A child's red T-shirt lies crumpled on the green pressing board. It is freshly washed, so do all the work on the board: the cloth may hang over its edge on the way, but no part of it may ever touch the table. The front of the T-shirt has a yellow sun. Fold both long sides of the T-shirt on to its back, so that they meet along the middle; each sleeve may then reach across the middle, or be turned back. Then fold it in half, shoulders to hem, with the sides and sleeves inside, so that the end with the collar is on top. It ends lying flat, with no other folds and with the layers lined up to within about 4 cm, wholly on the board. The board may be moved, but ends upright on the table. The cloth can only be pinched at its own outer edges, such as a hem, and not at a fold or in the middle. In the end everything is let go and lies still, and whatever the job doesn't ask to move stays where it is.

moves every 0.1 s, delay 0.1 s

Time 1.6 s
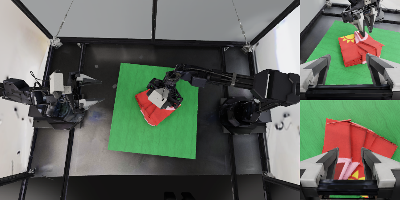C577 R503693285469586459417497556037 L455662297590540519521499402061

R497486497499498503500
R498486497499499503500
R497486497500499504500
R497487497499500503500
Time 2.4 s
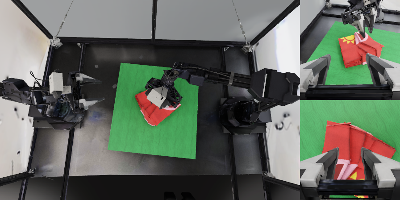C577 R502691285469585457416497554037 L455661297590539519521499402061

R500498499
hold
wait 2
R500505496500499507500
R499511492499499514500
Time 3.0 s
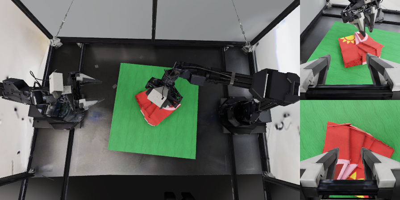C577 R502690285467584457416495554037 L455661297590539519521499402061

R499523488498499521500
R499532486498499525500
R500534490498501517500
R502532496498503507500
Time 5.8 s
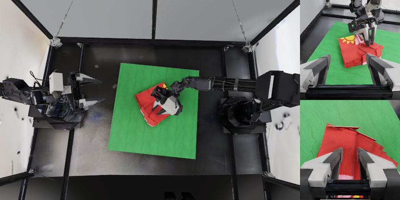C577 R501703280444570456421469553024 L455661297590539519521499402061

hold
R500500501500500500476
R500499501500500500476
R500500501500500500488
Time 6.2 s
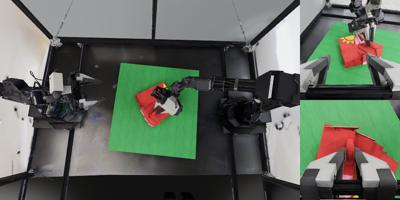C577 R501703280444570455421469553012 L455661297590539519521499402061

R500500500500500500488
R500500501500500500488
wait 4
R500492500
R502485499
R503466498501501500490
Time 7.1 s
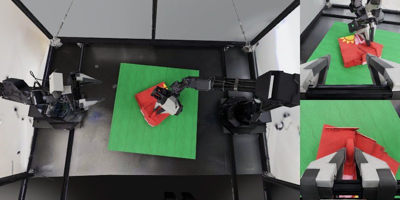C577 R502703279445571455420471553012 L455661297590539519521499402061

R502448498501502502490
R498437500503510504490
R493433502504517504490
R485429507507528506490
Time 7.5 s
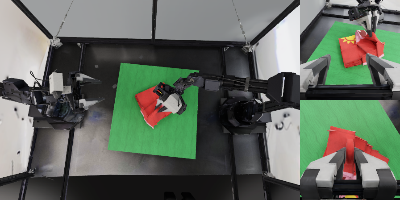C577 R502689280442571461425472560012 L455661297590539519521499402061

R479427512509537507490
R477424515510541508490
R477422516511540509490
R486419518511537509490
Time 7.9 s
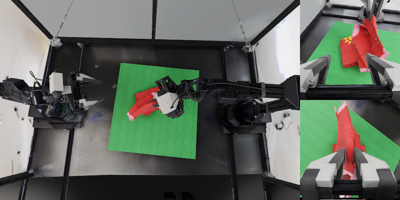C577 R496668286431572496461467586012 L455661297590539519521499402061

R494421518510533509490
R504422518507529509490
R510423517505526510490
R515422516503525511490
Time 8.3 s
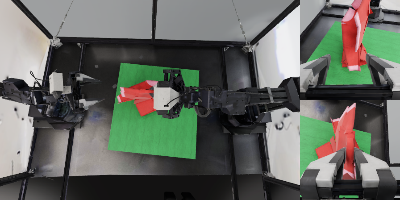C577 R495643293431566530501459591012 L455661297590539519521499402061

R516422514503524511490
R517422515503524511490
R518424515503524511490
R520424518504520514490
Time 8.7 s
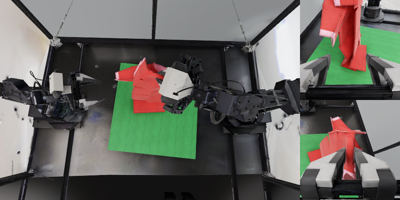C577 R501618298437558551531458586012 L455661297590539519521499402061

R522427521506517517490
R523430523509512519490
R523433524511508521490
R518448520510505517490
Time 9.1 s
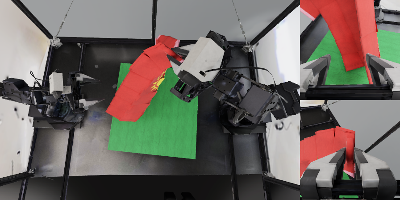C577 R508594305438543566553460575012 L455661297590539519521499402061

R515458516508503514490
R512471510505501509490
R510481508503501506490
R508487505502501504490
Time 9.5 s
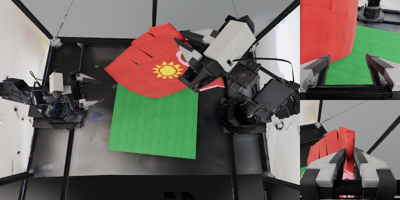C577 R511584308435531570558461571012 L455661297590539519521499402061

R506489505502502503490
R506490504502501503490
R506491505502502503490
R503495502
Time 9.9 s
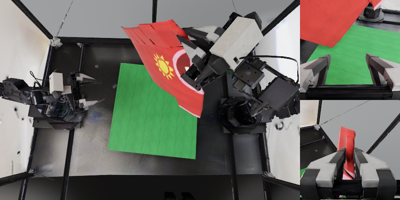C577 R512582309435529570559461571012 L455661297590539519521499402061

R503497502
hold
hold
hold
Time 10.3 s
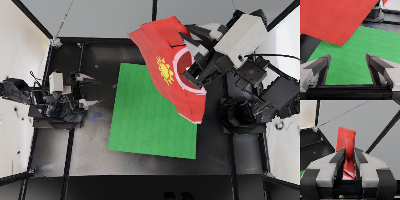C577 R513581310436528571561461570012 L455661297590539519521499402061

hold
hold
hold
hold
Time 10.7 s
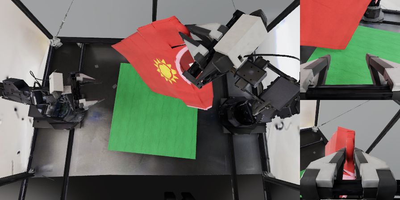C577 R513581310436528572561461569012 L455661297590539519521499402061

hold
hold
hold
hold
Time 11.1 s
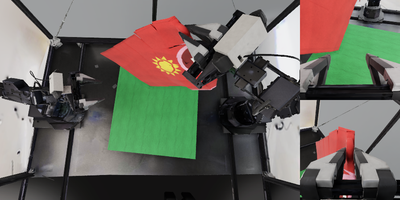C577 R513581310436528572561461569012 L455661297590539519521499402061

hold
hold
hold
hold
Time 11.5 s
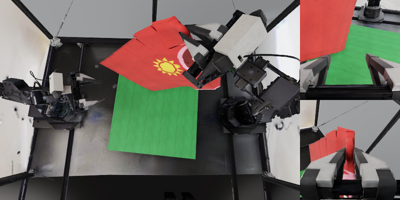C577 R513581310436528572561461569012 L455661297590539519521499402061

hold
hold
hold
hold
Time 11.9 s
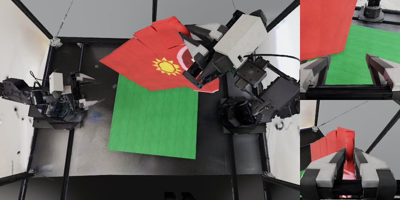C577 R513581310436528572561461569012 L455661297590539519521499402061

hold
hold
hold
hold
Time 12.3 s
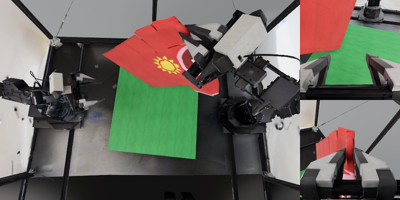C577 R513581310436528572561461569012 L455661297590539519521499402061

hold
hold
hold
hold
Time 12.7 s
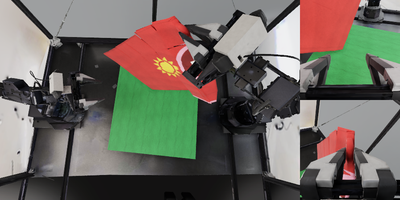C577 R513581310436528572561461569012 L455661297590539519521499402061

hold
hold
hold
hold
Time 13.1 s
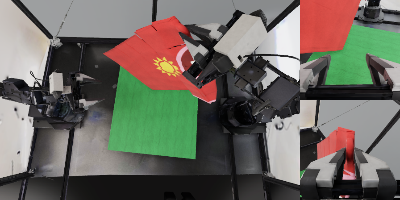C577 R513581310436528572561461569012 L455661297590539519521499402061

hold
hold
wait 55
R506499505
R512500509
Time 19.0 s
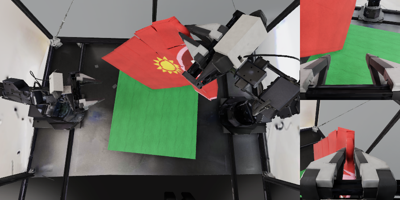C577 R513581310436528571560461570012 L455661297590539519521499402061

R525500517
R533502523
R538502526
R537503526
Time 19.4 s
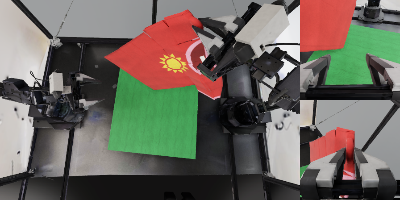C577 R522581315435527571560461570012 L455661297590539519521499402061

R536504526
R534505526
R533506525
R532506525
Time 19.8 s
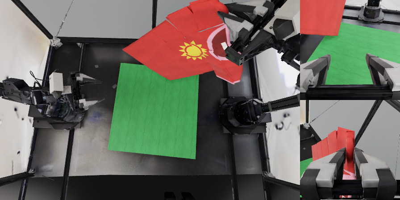C577 R537581324435527571561462570012 L455661297590539519521499402061

R532506525
R532507525
R530507525
R529507524
